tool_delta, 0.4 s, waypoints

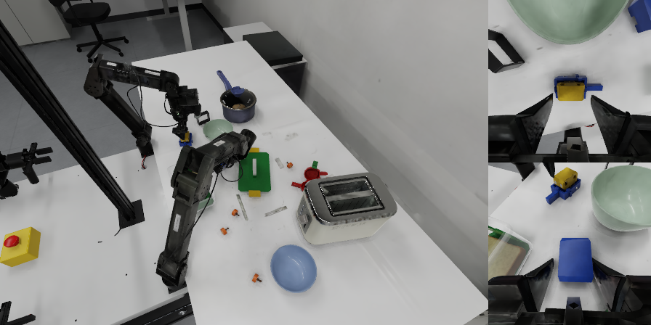R -102 785 645, -47 78 42, 68 2 73, 66. L -267 742 777, -1 100 0, 9 0 -100, 68. Camera 798, 0 78 63, 100 0 0

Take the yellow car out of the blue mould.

R510505473498503498501 L502499512500501500501
